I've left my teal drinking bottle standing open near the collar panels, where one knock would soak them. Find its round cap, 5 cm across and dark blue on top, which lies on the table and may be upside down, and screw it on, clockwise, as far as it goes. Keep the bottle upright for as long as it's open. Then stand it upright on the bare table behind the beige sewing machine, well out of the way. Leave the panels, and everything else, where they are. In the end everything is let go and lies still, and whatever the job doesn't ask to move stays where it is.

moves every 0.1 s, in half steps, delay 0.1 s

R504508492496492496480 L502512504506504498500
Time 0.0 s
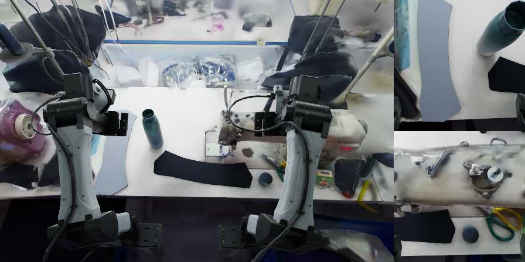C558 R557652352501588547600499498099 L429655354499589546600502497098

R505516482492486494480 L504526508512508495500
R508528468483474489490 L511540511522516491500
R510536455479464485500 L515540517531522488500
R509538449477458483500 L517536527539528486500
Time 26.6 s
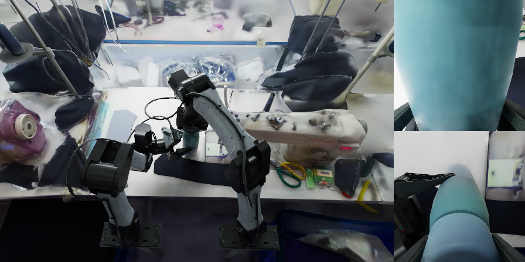C558 R494678365494599511597508476050 L493701368594516529528510404062

R496520502491602515490
R496516502493570510490
R500500500500500500490 L498504504
R500500500500500500490 L498504504
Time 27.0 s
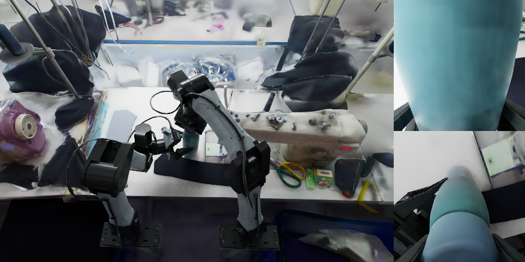C558 R494678365496599512591509460049 L493701368595516529527509404062

L498502504
L498502502
L498502502
R498500500498516504490
R498502500498532506490
R498504500498546508490
R498506502497562510490
R500500500500500500490
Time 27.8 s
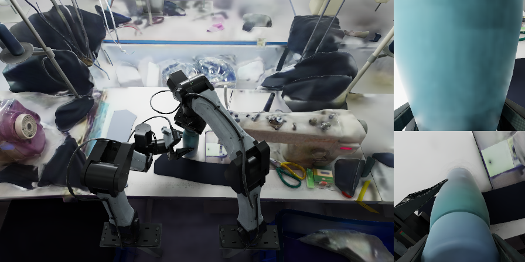C558 R494678365497599514590509457049 L493701368594516529528508404062

R500500500500500500490
hold
hold
hold
R498500500500500502536
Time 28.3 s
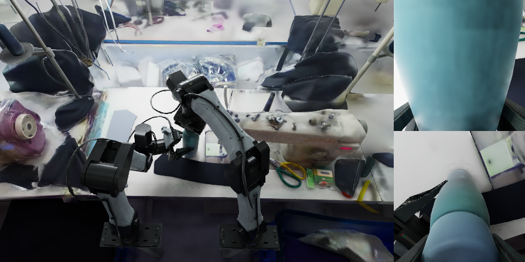C558 R494678365497599514589509456049 L493701368594516529528508404062

R498500500500500502536
R500500500500500500529
L502500496510506501490
L502500494512508501490
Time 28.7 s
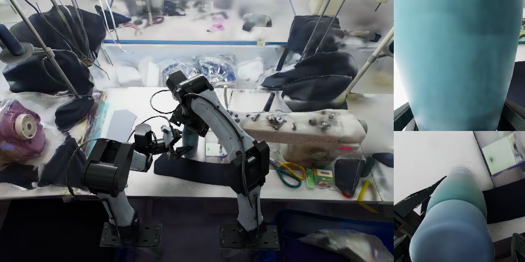C558 R493678365495599513589510456083 L493702369593517532532502405062

L502500492512508503490
L504500492512508503490
R502484502504492502505 L502500492514508503490
R502470500508484504505 L504500492514508503490
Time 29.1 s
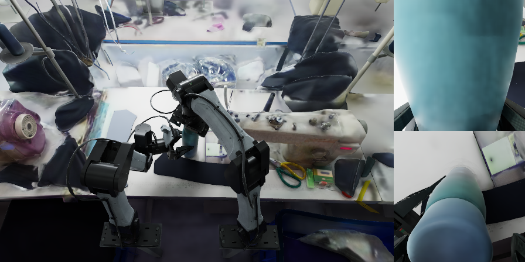C558 R493678365495599513590510456086 L493702369593517532532502405062

R502448498512470507500 L504500492514508503490
R502424498519460511500 L504500492514508503490
R501406482523452515500 L504500492514508503490
R502398464525448515500 L504500492514508503490
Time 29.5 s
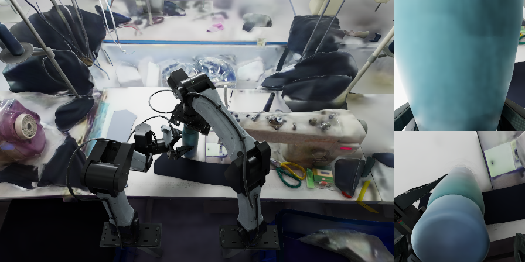C558 R494672364491598516595513473088 L493702370593517532532502405062

R503400438527446513500 L500476504510508501490
R504406424527446509500 L497450516508506500490
R510426419522450505500 L494424530506506496490
R516446423518456503500 L490402537508504494490
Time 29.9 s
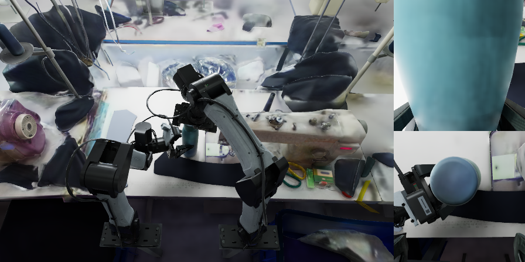C558 R496659354482595524598519498088 L491701374591521535537494407062

R522460429516460501500 L496378538514508491490
R515472451512470501500 L505380520523516489490
R519472449514470501500 L515366527533520488490
R529474444516470501500 L522352539541524486490
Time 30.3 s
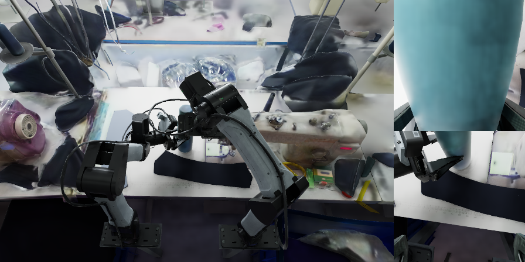C558 R499656347480595526598518510088 L487701380587528540545482413062

R523478453512476501500 L526350533547526485490
R527470448516474503500 L524346543551526485490
R516476465512480503500 L525370521547528485490
R509486475508484502500 L526378537545526488490
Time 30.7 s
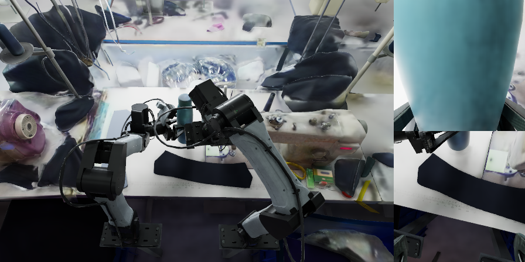C558 R504654339479594528596516521088 L487694388586527542548481414062

R499488490506490504500 L529376553547524487490
R496492494504492504500 L530370570551522489490
R494492496504494504500 L529368553553524489490
R496492496504494504500 L537366548555524489490
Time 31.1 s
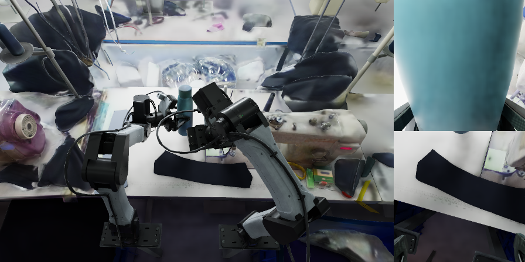C558 R505653338478594528596515523088 L487693399584529545552479417062

R496492496504496504500 L543366552553526489490
R496492496504498504500 L542370540553528489490
R496494498504498504500 L545366546555526489490
R496496502 L545366522555528489490
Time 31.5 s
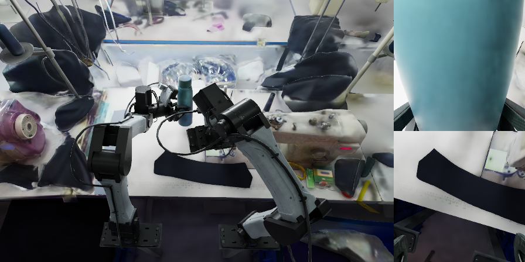C558 R505653337477593529595516525088 L486693409582529548555479419062

R496498504 L564362535555530489490
R496500504 L563364517555532489490
R498500504 L562362503557534489490
L551364485555534489490
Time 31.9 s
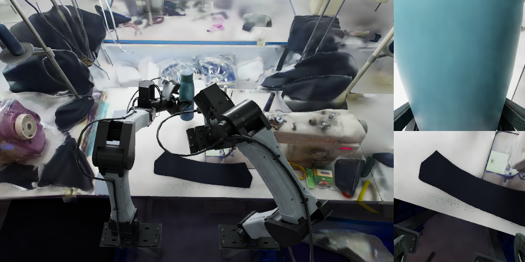C558 R504652338476592530595516526088 L489693415581530550557479420062

L545364484557534489490
L543362486557534489490
L543362486559534489490
L560364507557532489490
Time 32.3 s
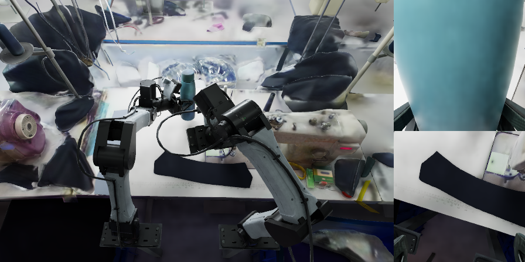C558 R504652338476592530595516526088 L490689416582528550555482419062

L573378524551528489490
L563400521542526490490
L569440520530522490490
L573476520520516493490
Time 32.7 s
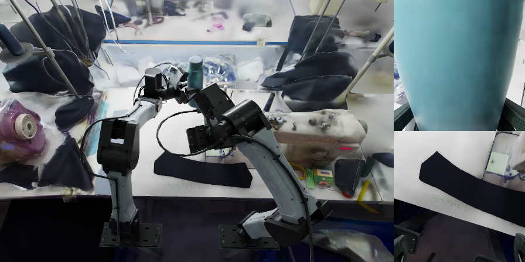C558 R504652338476592530595516526088 L499677421585520548550492414063

L584486530516514493490
L569480518516512493490
L571470514516512493490
L573462514518512493490
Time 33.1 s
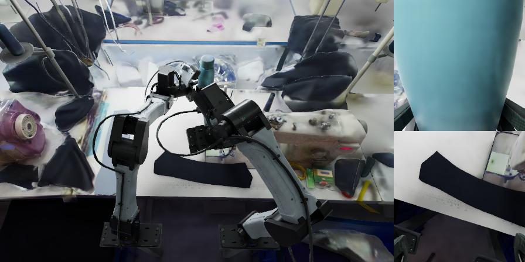C558 R504652338476593530595516526088 L510681425586522546549492413063

L585460521520512491490
L571464512520512491490
L574474506516512491490
L579476508514512491490
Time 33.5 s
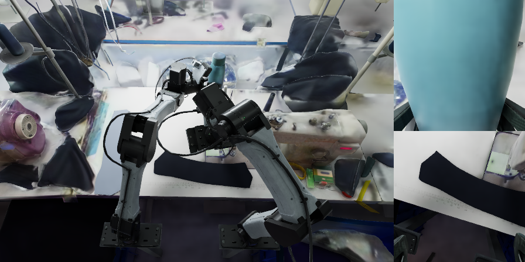C558 R504652338476593529595516526088 L521681428586521546548493413063

L587470517516510491490
L569466510517510489490
L572470506515512489490
L575474510515512489490
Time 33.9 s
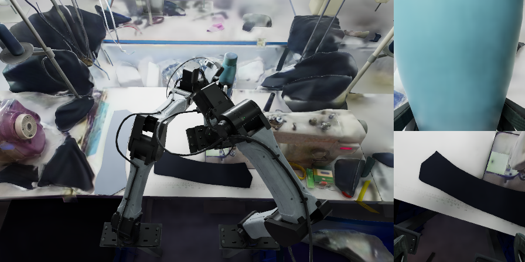C558 R504652338476593529595516526088 L533683432586522545548493412063

L585476519517512489490
L567476508515510489490
L548504497513512489490
L532526494513512489490
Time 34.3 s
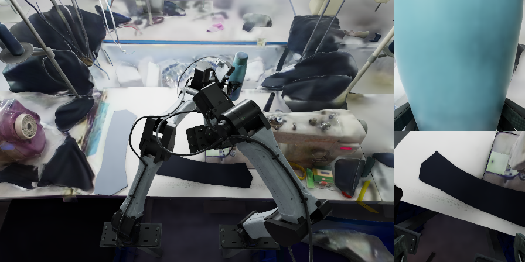C558 R504652338476593529595516526088 L542686434587523545547493412063

L526536501517510489490
L522522501519510487490
L516512499521510485490
L516498495523512485490
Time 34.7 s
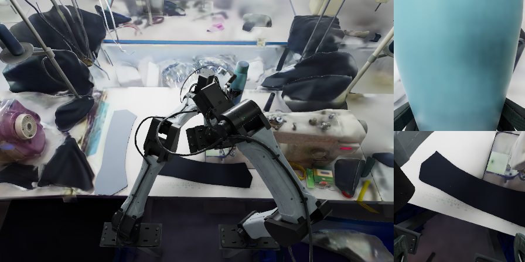C558 R504652338476593529595516526088 L543699435585527545548491413063

L516484493527512483490
L516484493527512483490
L516488491525512483490
L516492491523514485490
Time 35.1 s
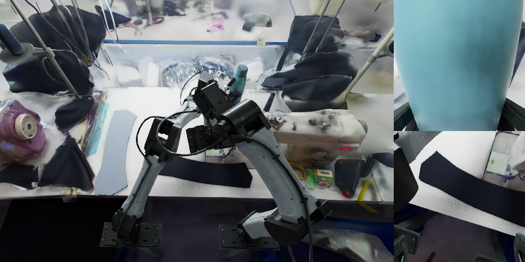C558 R504652338476593529595516526088 L543701435586524546548493413063

L515494489519514487490
L513500487517514487490
L513506487515514489490
L513512485515514489490
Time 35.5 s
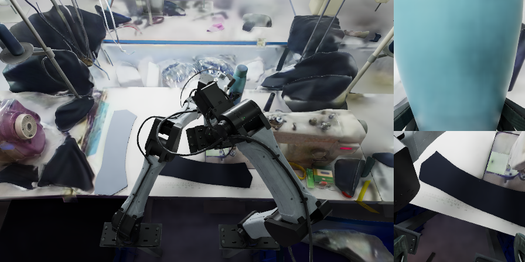C558 R504652338476593529595516526088 L544701436586521546548495413063

L513516485513514489490
L511518483512514491490
L511518483510514491490
L511518481508514494490
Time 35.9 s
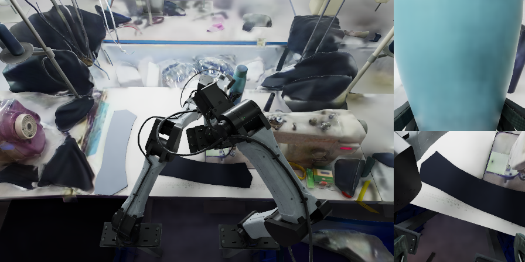C558 R504652338476593529595516526088 L544702436586519547548496412063

L511518481508514494490
L511518481508514494490
L511518481508514494490
L511518481508514494490
L511516481506512494490
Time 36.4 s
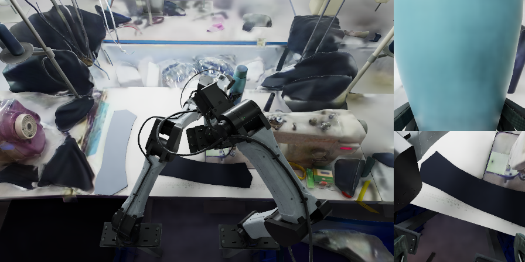C558 R504652338476593529595516526088 L544702436587517546547497412063

L507516484504510496490
L505514488500508498490
L504514492
L502512494
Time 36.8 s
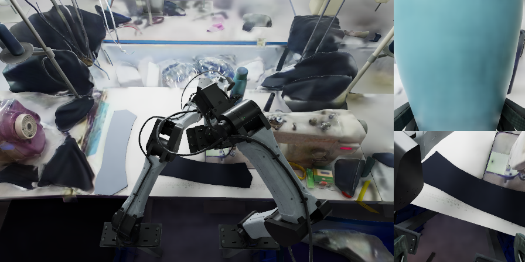C558 R504652338476593529595516526088 L545702434589513543543500410063

L502512498
L500512498
L500512500
L500512500
L500512500
L500512500
L500512500
L500510500
L500510500
L500510500
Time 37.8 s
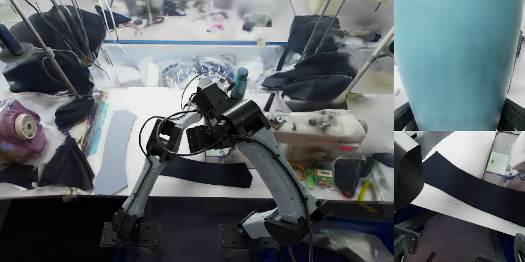C558 R504652338476593529595516526088 L545702434590513542543499410063

L500510498
L500510498
L500510498
L500510498
L500510498496500500537
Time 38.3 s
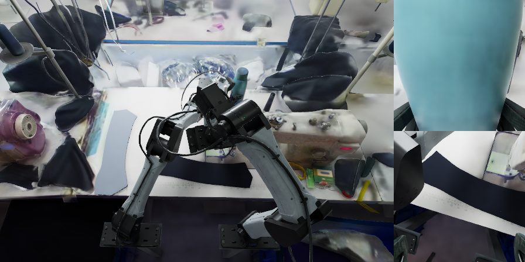C558 R504652338476593529595516526088 L545702434590513542543499410063

L500510498496500500537
L500508500498498502530
L498490504508498500500
L498472506514498497500
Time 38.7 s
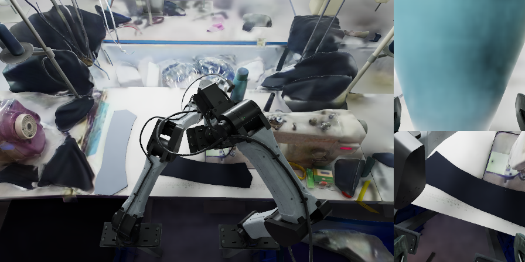C558 R504652338476593529595516526088 L546708433590518540542492410098

L496468508516498497500
L496468508514498497500
L472466496514498497500
L447466485510498497500
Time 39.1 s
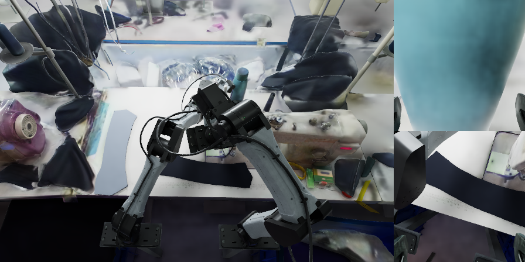C558 R504652338476593529595516526088 L546708432590517541542494409098

L427450476508498498500
L417406480516498495500
L415374489522498491500
L440376495524500491500
